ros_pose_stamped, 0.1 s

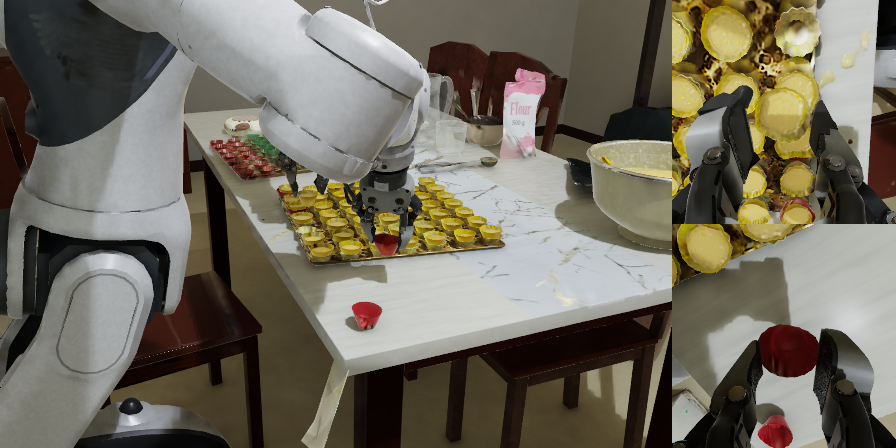R 336 -137 75, 16 30 -94, 88 -47 0, 38. L 291 117 76, -4 -33 -94, -99 12 0, 37. Camera -46 -941 450, 32 87 -37, 94 -35 0
right_pose: {position: {x: 0.3364, y: -0.1370, z: 0.0747}, orientation: {x: -0.845, y: -0.506, z: -0.147, w: 0.087}}
right_gripper: {position: 0.0384}
left_pose: {position: {x: 0.2908, y: 0.1171, z: 0.0764}, orientation: {x: 0.654, y: -0.737, z: 0.112, w: 0.130}}
left_gripper: {position: 0.0368}

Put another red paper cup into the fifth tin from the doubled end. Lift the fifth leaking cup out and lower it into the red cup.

right_pose: {position: {x: 0.3276, y: -0.1077, z: 0.0755}, orientation: {x: -0.830, y: -0.530, z: -0.146, w: 0.095}}
right_gripper: {position: 0.0349}
left_pose: {position: {x: 0.3001, y: 0.1390, z: 0.0777}, orientation: {x: 0.653, y: -0.738, z: 0.112, w: 0.131}}
left_gripper: {position: 0.0336}
